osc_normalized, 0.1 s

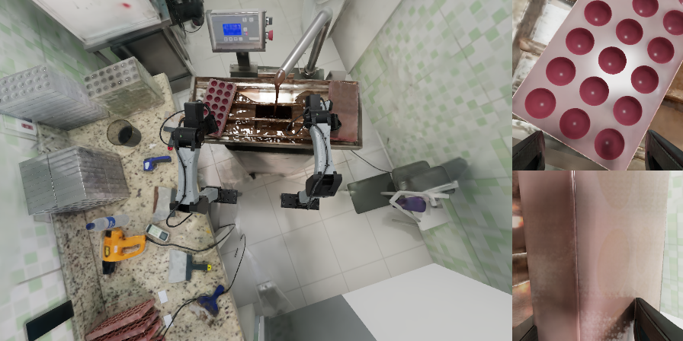R 362 -324 237, 19 -73 -65, 1 -66 75, 49. L 316 246 300, 50 11 -86, 33 -94 7, 65. Camera 36 -21 1075, 11 5 -99, 7 -100 -4

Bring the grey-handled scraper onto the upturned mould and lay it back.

[0.003, 0.006, 0.048, -0.011, -0.017, 0.006, 0.84, 0.000, 0.000, 0.000, 0.000, 0.000, 0.000, -0.31]
